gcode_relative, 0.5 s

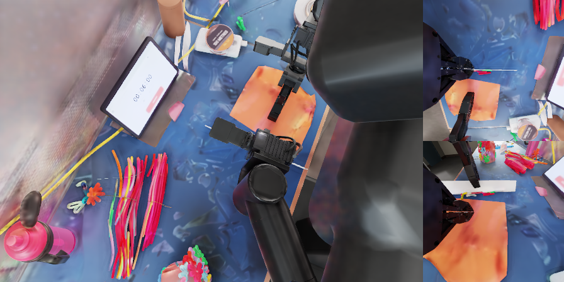R 129 -218 13, 4 56 -82, -5 -82 -57, 0. L 144 -102 36, 12 -27 -96, -1 -96 27, 1. Camera 147 188 949, 12 -27 -96, -92 -40 0

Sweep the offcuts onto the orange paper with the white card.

T1 G91 G1 X-0.1 Y0.3 Z-0.1
T2 G91 G1 X-0.6 Y-9.7 Z0.9 A0.0 B0.0 C-0.1 S0.0
